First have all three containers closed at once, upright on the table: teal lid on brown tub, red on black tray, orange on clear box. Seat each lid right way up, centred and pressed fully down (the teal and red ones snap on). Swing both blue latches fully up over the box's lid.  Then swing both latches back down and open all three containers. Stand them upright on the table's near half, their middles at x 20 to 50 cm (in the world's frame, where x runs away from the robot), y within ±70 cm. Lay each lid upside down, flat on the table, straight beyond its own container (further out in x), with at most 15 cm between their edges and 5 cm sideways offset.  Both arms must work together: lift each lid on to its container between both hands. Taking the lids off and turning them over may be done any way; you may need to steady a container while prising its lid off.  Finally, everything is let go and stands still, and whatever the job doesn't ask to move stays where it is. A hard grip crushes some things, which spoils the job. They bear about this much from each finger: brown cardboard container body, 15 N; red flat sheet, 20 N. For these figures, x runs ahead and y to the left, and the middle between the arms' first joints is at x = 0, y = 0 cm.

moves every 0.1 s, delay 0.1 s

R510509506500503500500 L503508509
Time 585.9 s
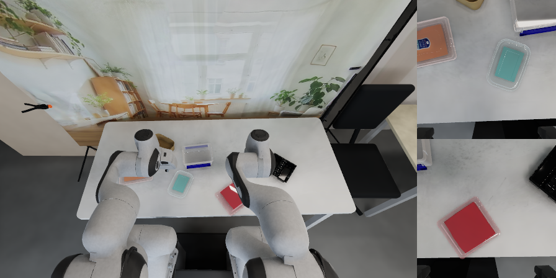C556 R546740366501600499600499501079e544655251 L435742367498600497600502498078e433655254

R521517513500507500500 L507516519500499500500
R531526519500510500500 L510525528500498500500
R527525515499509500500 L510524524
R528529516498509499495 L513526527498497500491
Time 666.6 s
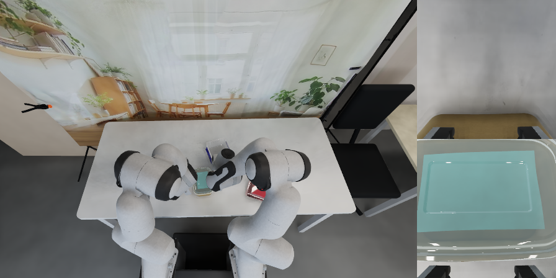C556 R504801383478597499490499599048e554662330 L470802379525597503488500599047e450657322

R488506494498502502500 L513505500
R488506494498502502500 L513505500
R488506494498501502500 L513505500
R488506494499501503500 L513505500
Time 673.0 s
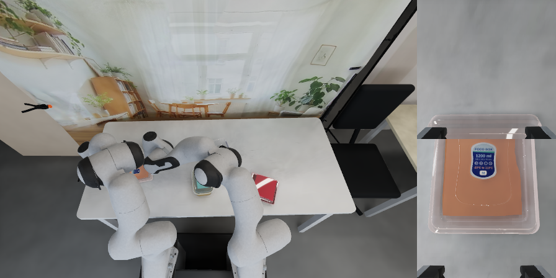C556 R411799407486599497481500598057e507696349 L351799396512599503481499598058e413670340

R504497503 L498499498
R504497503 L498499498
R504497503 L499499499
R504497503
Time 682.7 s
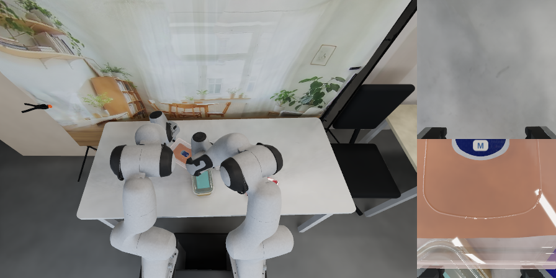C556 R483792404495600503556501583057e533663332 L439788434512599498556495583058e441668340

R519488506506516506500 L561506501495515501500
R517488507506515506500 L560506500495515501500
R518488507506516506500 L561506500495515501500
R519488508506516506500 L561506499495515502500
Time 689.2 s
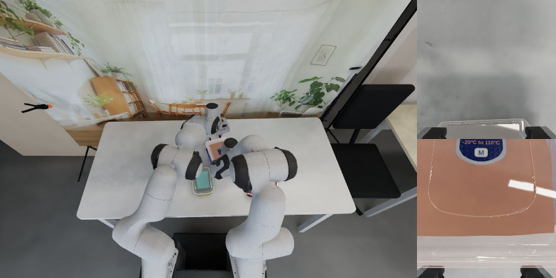C556 R523799402498600506595500530058e541661329 L507800453507599490595496530058e464700357

R499497521506503502500 L512512485498502503500
R499496521506503502500 L512512484498502503500
R499496521506503502500 L512512484498502503500
R499496521506503502500 L511512484498502503500
R502500512506503502500 L509507493498502503500
R505504503506503502500 L506502502498502503500
R507503495506502502500 L503500510498502503500
R509502485505502502500 L500497517499502503500
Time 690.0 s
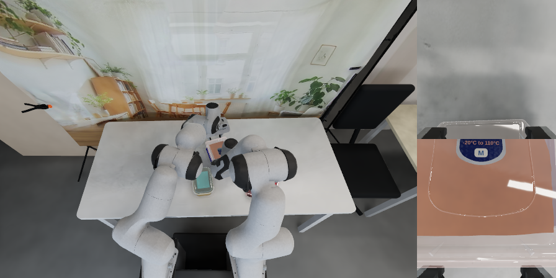C556 R523799402498600508596499530058e541661330 L508800454507599489595497530058e464701357

R517489488506494503500 L492485512497494501500
R523476492508486504500 L485473506496486500500
R531471499509480505496 L483471497495479499495
R536471503510478505500 L484471489494475499495
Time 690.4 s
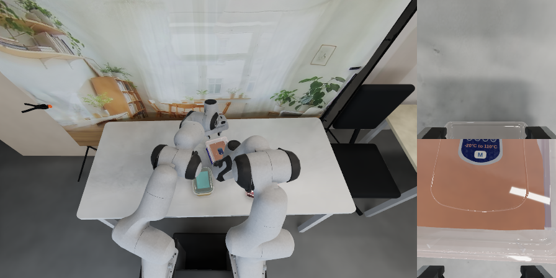C556 R526797402494599513593501537057e545660328 L505797457508599485593498536057e463703359

R537481507510476505495 L487477481494474499495
R534491509510475505496 L489483475493473499500
R529499513510475506495 L490488472493473498495
R525504517509475507495 L490491471494472498495
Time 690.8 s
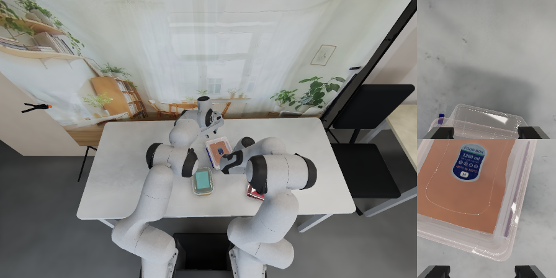C556 R536790407486597519581500558045e555658324 L501792454516597481582497557047e459697358

R520507524509475509495 L491492472496472498495
R517508528508475510495 L492492473497472498495
R514508531507474511495 L493492473497472498495
R511508533506474512495 L494491473497472498495
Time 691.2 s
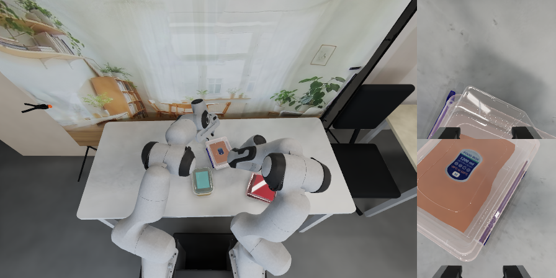C556 R543790413476594522564499577032e569662325 L500792449526594479565498576034e457690355

R507507534506474513495 L495491474497471497495
R504507536505474513495 L496491475498471497495
R500506537505474514495 L496491476498471497495
R498506538505474514495 L497492476498472497495
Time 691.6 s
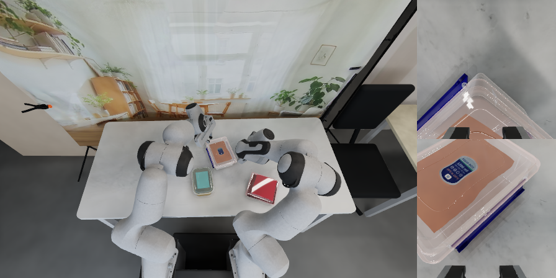C556 R547791423463591517542500591020e583671328 L499791444537592484543499590023e456684352

R494506538504474515495 L499492477498472496495
R492506538504474516495 L500492478499472496496
R489507537503475517495 L502492480499473495495
R487509537503476518500 L504493481499474495500
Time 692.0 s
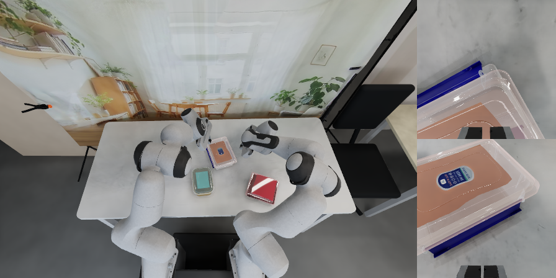C556 R547792433450586507517502598005e592684334 L500790440546588492518500598007e454679348

R484513536503477520495 L506494484500475494495
R481515536502478522495 L508495487500476493495
R479518535501480523500 L510496491500477492500
R479519535500481524500 L511497494501478492500
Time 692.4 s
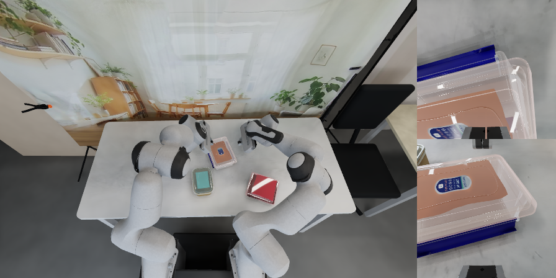C556 R544795442437577493494503600000e596699341 L504790438556583503495500600005e454676346

R477519534499482525500 L510498497502479492495
R476517534498483526500 L510499499503481492495
R477520528499489521500 L512501503502487496500
R479523522501495515500 L516503507502492500500
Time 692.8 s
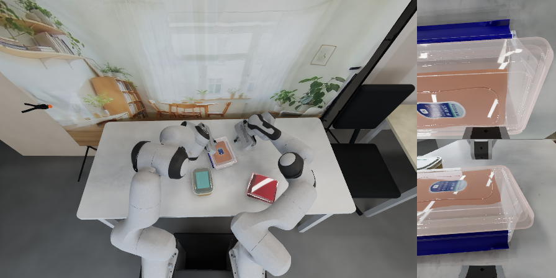C556 R538801448426564477473505596000e592718351 L509789439564576515475502597000e453676346

R481522514502499510500 L511505507501496502500
R484518509502500508500 L507506507501497502500
R489510506503500506500 L501510501500497503500
R492505504503500504500e492503504 L497512495500497503500
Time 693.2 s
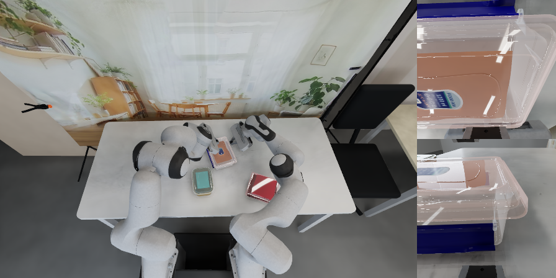C556 R533810451422558474471504596000e586729356 L512789440565574517473501596000e453677347

R495500504503500504500e494498503 L496510494501497503500
R497498505503500503500 L497511495501497503500
R499497505504500502500 L497511496501498504500
R499495505504500502500 L497512496501499504500
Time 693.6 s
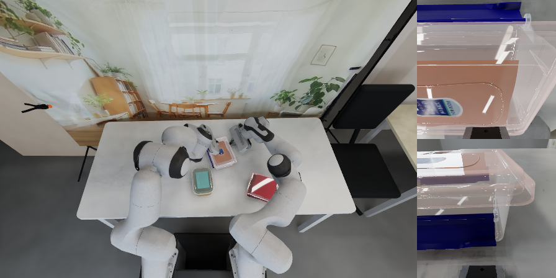C556 R532813450422556473471504596000e584731356 L512791439565574518471502596000e454678348

R499496505504500502500 L497512497501499504500
R499497505504500502500 L497512498502499503500
R499498505504500502500 L497512499502499503500
R499498505503500502500 L498512499502498503500
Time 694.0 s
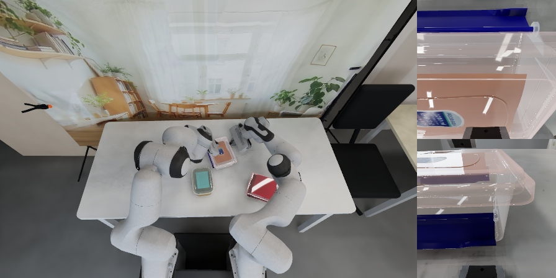C556 R532813450421556474470504595000e584731357 L512794438564574517471502596000e454679349

R499498505503500502500e494494503 L498512500502498503500
R499498505503500502500e494494503 L499510501502499503500
R499498505504500501500 L499507501502499503500
R499498505504500500500 L499506501501499503500
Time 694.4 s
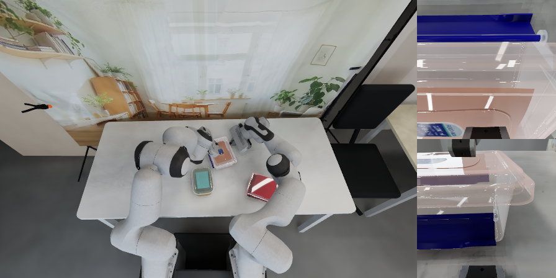C556 R532813450421555473471504595000e584731357 L511796438564574518471502596000e454680349

R499498505504500500500 L499506501501499503500
R499498505504500501500 L499506501501499503500
R499498505504500501500 L499506501501499503500
R499498505504500501500 L498506501501499503500
R499498505504500501500 L498506501501499503500
R499498505503500501500 L503506502501499503500
R499498505503501501500 L508506502501499503500
R499498505503501501500 L512507503501499503500
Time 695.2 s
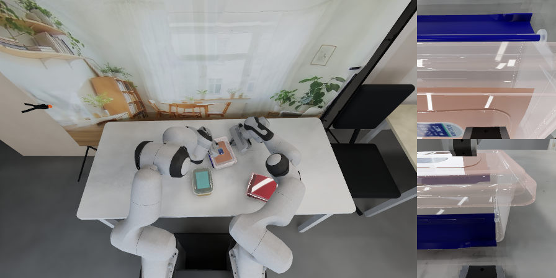C556 R532813450421555473470503595000e583730357 L512796438564574518471502596000e454680350

R499498505503501501500 L515507503501499503500
R499498505504500501500 L512507502501499503500
R499498505504500501500 L512507501500498504500
R499498505503501500500 L511507501500498504500
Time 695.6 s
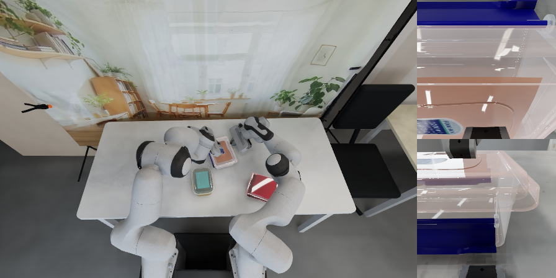C556 R532813450421555473470503595000e583730357 L515796439565574519471501596000e455682350

R499498505503501500500 L511507501499498503500
R499498505503501500500 L512507501499498503500
R499498505503501500500 L512507501499498503500
R499498505503501500500 L512507501499498504500
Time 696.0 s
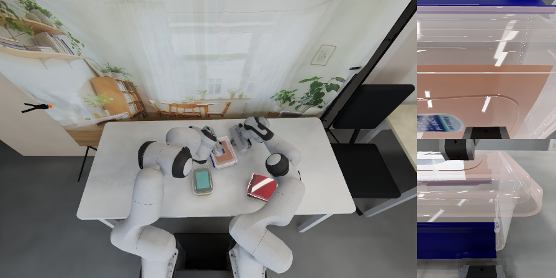C556 R532813450421555473470503595000e583730357 L518796440565574519471500596000e456683350

R499498505503501501500 L510507500499498504500
R499498504 L507507500499498504500
R499498504 L504507499499498504500
R499498504 L502507499499498504500
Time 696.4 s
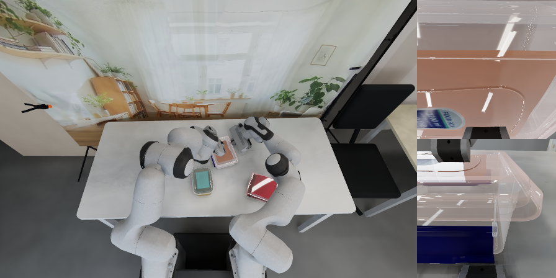C556 R532813451421555474470502595000e583730357 L520796440565574519471500596000e457683351

R499498504 L501507499499499504500
R499498503 L501507499499499504500
R499498503 L501507499499499504500
R499498502 L501507499499499504500
R499498502 L501507499499499504500
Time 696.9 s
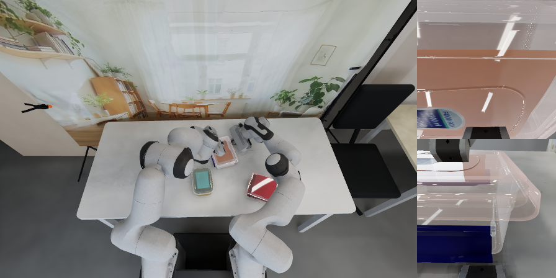C556 R532813451421555474470501595000e583730357 L520796440565574519471500596000e457683351

R499498502 L501507499499499503500
R498498502 L501507499499499503500
R498498502 L501507499499499503500
R498498502 L500507499
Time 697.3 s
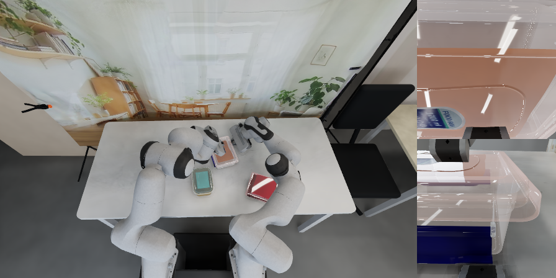C556 R532813451421555475470501595000e583730357 L520796440564574520471500596000e458683350

R499498502 L500507499
R499498502 L500507498
R499498501 L500507498
R499498501 L500507498
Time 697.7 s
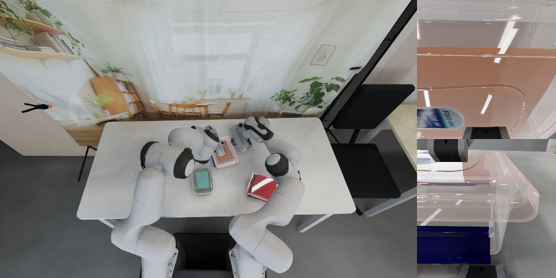C556 R532813452420555475471501596000e583730357 L521796440563575520470500595000e458683350

R499498501 L500507498
R499498501 L500507498
R499498500 L500507498
R499498500 L500507498
R499498500 L500507498
R499498500 L500507498
R499498500 L500507498
L500507498
L500507498
R498498499 L500507498
R497498498 L500507498
R496498498 L500507498
R495498497 L500507498
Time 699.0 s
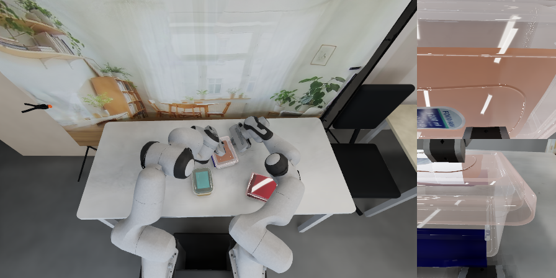C556 R531813452420555476471500596000e582730358 L521796440563575520470500595000e458683350

R495498496 L500507498
R495498495 L500507498
R494498495 L500507498
R492498494 L500507498
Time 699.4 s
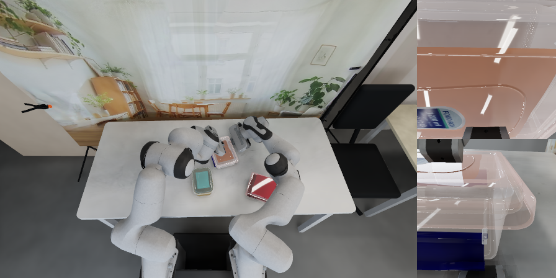C556 R530813452421556476471500596000e582730358 L521796440563575520470500595000e458683350

R491498493 L500507498
R489498493 L500507498
R489498493e500491500 L500507498
R489498493e500492500 L500507498
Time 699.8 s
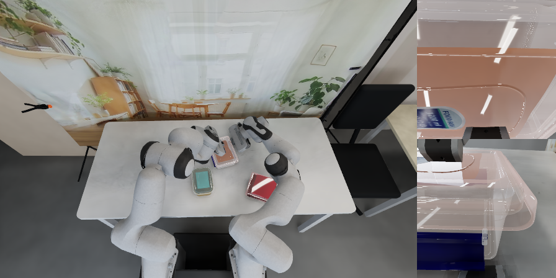C556 R530813452421556476471500596000e582729358 L521796440563575520470500595000e458683350

R490498493 L500507498
R490498493 L500507498
R490498493 L500507498
R490498493 L499507498
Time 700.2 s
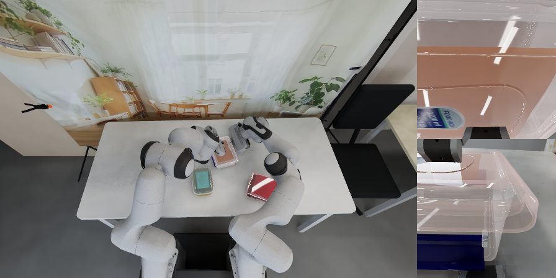C556 R530813452421556477471499596000e582728358 L521796440563575520470500595000e458684350

R492498494 L499507498
R493498495 L499507498
R493498495 L499507498
R494494494498501503500 L499507498
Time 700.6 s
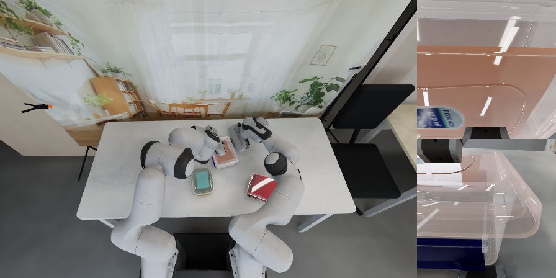C556 R529813452421556477471499596000e582728358 L521796440563575520470500595000e458684350

R496491494498502504500 L499507498
R496488494497502507500 L497507498
R497486494497501509500 L496507498
R499485495497500509500 L495507497
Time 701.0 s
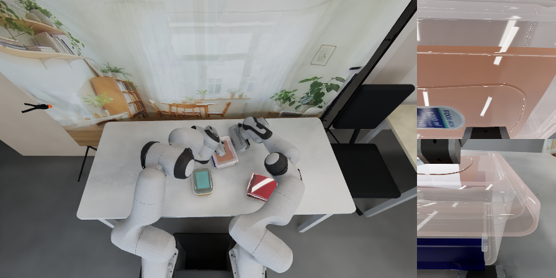C556 R529813452419555478473500596000e582728358 L521796440563575520470500595000e458684350

R500483495496500510500 L494507497
R503483496497499509500 L493507497
R506482497497499508500 L492507496
R508481498497499507500 L492507496
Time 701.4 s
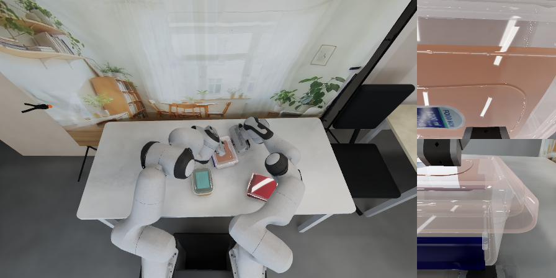C556 R529813452417552478474500597000e583729357 L521796440563575520470500595000e458683350

R510481500498499506500 L492507496
R512481501498499506500 L492508496
R513481501498499506500 L492508496
R512481501498499506500 L492508496
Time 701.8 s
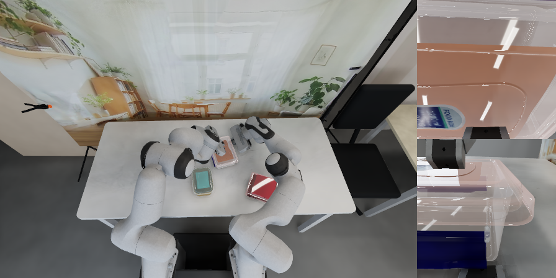C556 R532812452417551478474500597000e583729357 L521795440563575520470500595000e458683350

R511482501498499506500e501500499 L492508496
R507484500498499506500e500500500 L492508496
R506485500498499504500 L492508496
R506487500499498501500 L493507495
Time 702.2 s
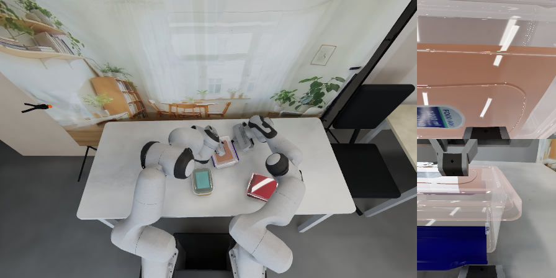C556 R535809453415549479475500597000e584729357 L520796440563575520470500595000e458683350

R505489499 L494507495
R503491499 L494507495
R502493498 L494507495
R502495498 L494507495
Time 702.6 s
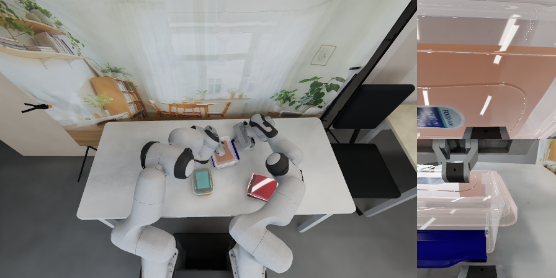C556 R536807453416549479475499597000e584728357 L520796440563575520470500595000e458684350

R502496497 L494507495
R502496497 L494507495
R502496497 L494507495
R502496497 L494507495
R502496497 L494507495
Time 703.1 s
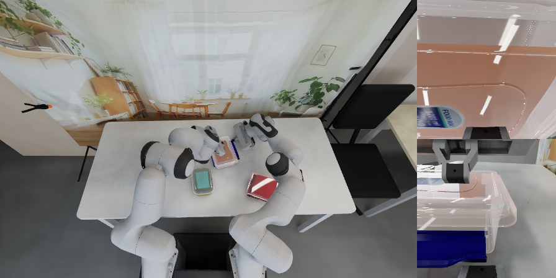C556 R536807453416549478475499597000e584728357 L520796440563575520470500595000e458684350

R501496498 L494507495
R501497498 L494507495
L494507495
L494507495
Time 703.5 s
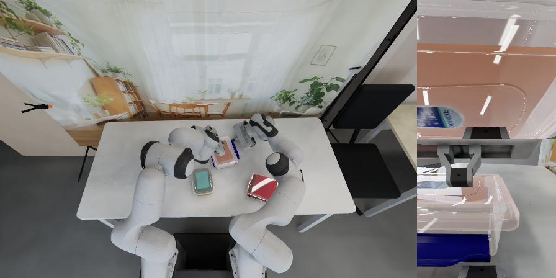C556 R536806453416548477473500596000e584728357 L520796440563575520470500595000e458684350

L494507495
L494507495
L494507495
R505504502500500498500 L494507495
R509507503500500496500 L494507495
R509513503501500494500 L494507495
R506518503502500493500 L494507495
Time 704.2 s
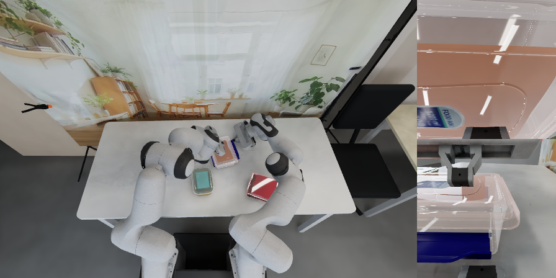C556 R537807453416549477473500596000e583728357 L520796440563575520470500595000e458684350

R498517501502500493500 L494507495
R491514500503500493500 L494507495
R486510499503500494500 L494507495
R484508496502500495500 L494507495
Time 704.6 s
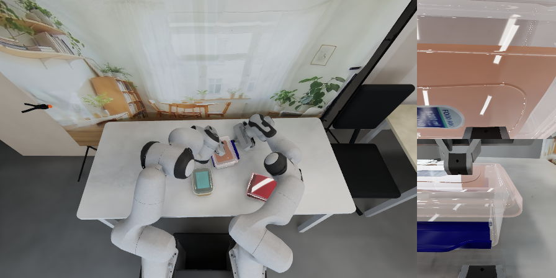C556 R536810453418552477473501596000e582728358 L520796440563575520470500595000e458684350

R490502496501501496500 L494507495
R496497497501501496500 L494507495
R503492498501501497500 L494507495
R506489498501502497500 L494507495
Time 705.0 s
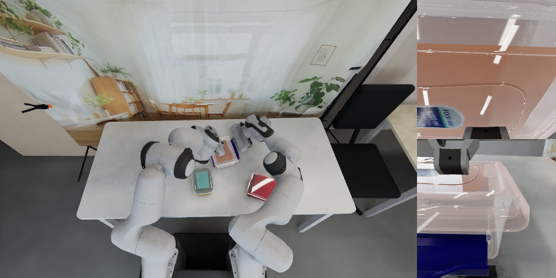C556 R532810452419553476472500596000e582727358 L520796440563575520470500595000e458684350

R507488498501502497500 L494507495
R507487498500502498500 L494507495
R508486495502502493500 L494507495
R509485492503502487500 L494507495
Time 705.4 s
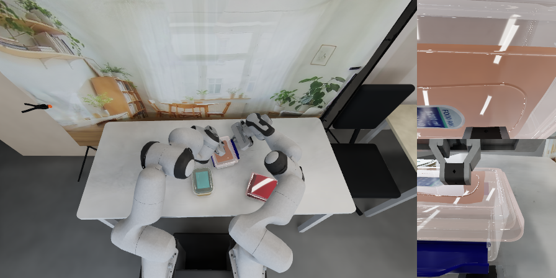C556 R534806452420555476472500596000e582722357 L520796440563575520470500595000e458684350

R510482482505502482500 L494507495
R511480472505501479500 L494507495
R508474469504501481500 L494507495
R505469468503501484500 L494507495
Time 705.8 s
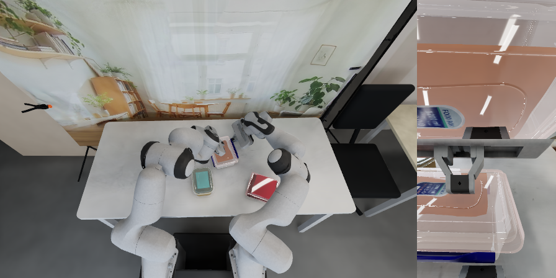C556 R535801451427565480473499596000e584712355 L520796440563575520470500595000e458684350

R492470473503501488500 L495500497499502501500
R479472477502501490500 L497493499499503501500
R477481482502501493500 L497492499499503501500
R469490487502501495500 L493486498
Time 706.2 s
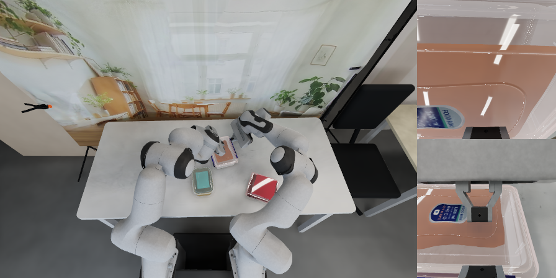C556 R532791445434573481472500596000e583698350 L520796440562576519471499596000e458683350

R464499491502502496500 L489480496
R460503494501502496500e484490503 L486476495
R462505495501502497500e484493504 L474475491500502496500
R467503496501502497500 L462477487501502493500
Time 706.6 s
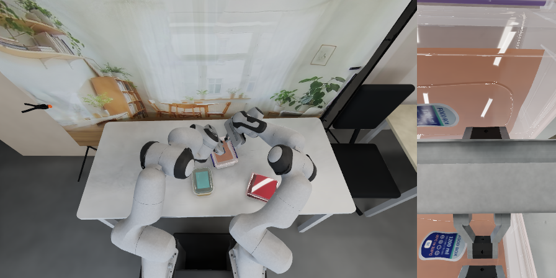C556 R521789443436575480471501596000e580694350 L519794442562576520471499596000e457683350

R473503497501502497500 L451479484502502490500
R485503497502503498500 L459481484502502491500
R494503498502503498500 L459482483503502489500
R500504498501503498500 L461483482504502487500
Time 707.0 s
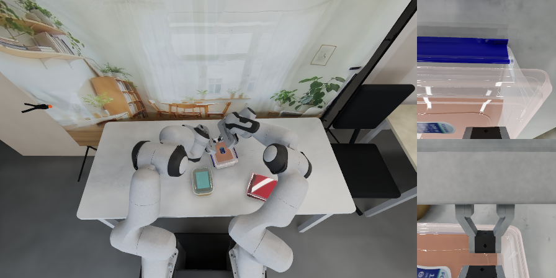C556 R512790443437575480471501596000e576694352 L507793441566572520471500596000e450679350

R502504499501503498500 L460484482505502486500
R505505497501503499500 L457492485505502485500
R506507495 L457498489506502484500
R506507494 L468498491506502486500
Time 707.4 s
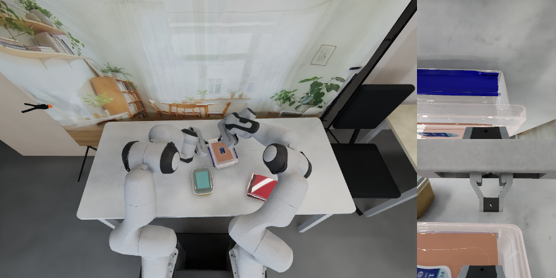C556 R512791442437575481472501596000e576694352 L494794439574564521472502596000e443678350

R505507495 L482510497505501490500
R504507496 L496520502504501494500
R503506497 L505521504504501496500
R502507498 L511521508504501496500
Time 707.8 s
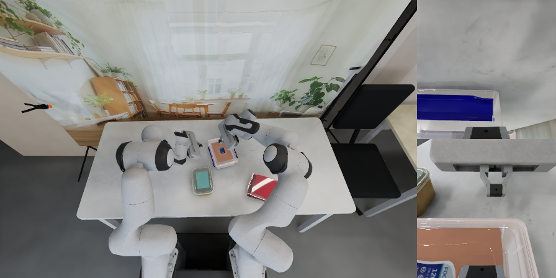C556 R513792442438576481472502596000e576694352 L486798438578559521472502596000e437680352

R502508498 L512518511504500496500
R501508498 L511513511504500497500
R501508499 L512509510504500497500
R500508499 L512506510504500498500
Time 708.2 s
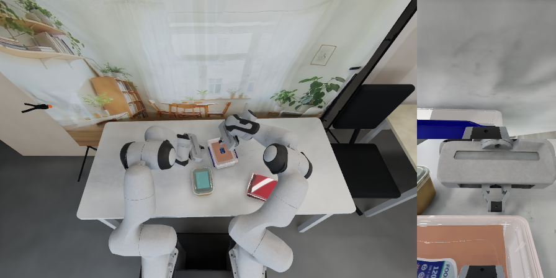C556 R514793441438576481473502596000e576694352 L489807439579557520473503596000e438687357

R500508500 L511503509504499498500
R500508500 L509501508504499498500
R499510500 L508500507504499498500
R499511500 L507500506504499499500
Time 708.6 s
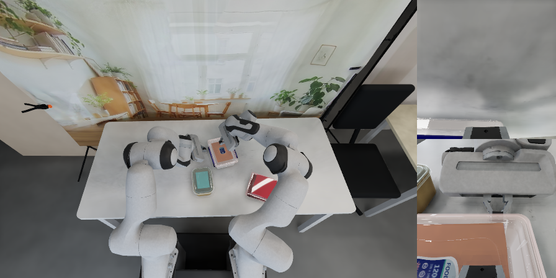C556 R514794441438576481473503596000e576694352 L492811440580557520474503596000e439690359

R499512501 L505499505504499499500
R498512501 L504499504504499499500
R498512502 L502497504504499499500
R498511502 L502496505504499499500
